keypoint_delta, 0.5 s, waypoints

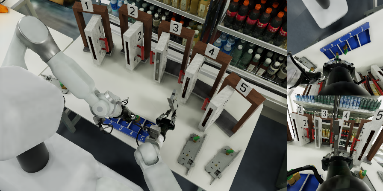R 144 1060 539, 45 29 84, 89 -14 -42, 20. L -42 1088 513, 41 88 25, -52 0 85, 9. Camera 1179, 0 86 51, 100 0 0

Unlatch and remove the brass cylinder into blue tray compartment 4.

R510496519526501486490511500 L499521497503501491494501506
